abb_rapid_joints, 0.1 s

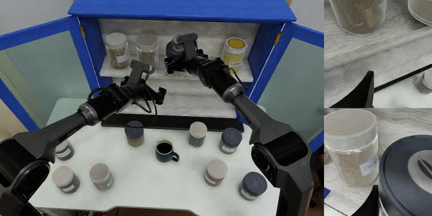R joints 26 115 -107 -7 25 6, 534 -33 460, 81 36 -46, 41 -91 0, 86. L joints -31 97 -78 25 20 -28, 442 62 404, 75 -35 -56, -41 -91 3, 99. Camera -90 4 965, 62 2 -79, 4 -100 0
T_ROB_R: MoveAbsJ [26.0,115.0,-107.4,-6.6,24.7,6.0], vmax, fine, tool0;
T_ROB_R: g_MoveTo 85.9;
T_ROB_L: MoveAbsJ [-31.0,97.3,-77.5,25.1,19.8,-28.1], vmax, fine, tool0;
T_ROB_L: g_MoveTo 99.3;

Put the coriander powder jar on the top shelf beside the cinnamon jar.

T_ROB_R: MoveAbsJ [25.0,122.4,-118.4,-3.6,28.9,2.6], vmax, fine, tool0;
T_ROB_R: g_MoveTo 74.6;
T_ROB_L: MoveAbsJ [-33.9,101.3,-75.6,23.1,14.0,-25.5], vmax, fine, tool0;
T_ROB_L: g_MoveTo 99.8;
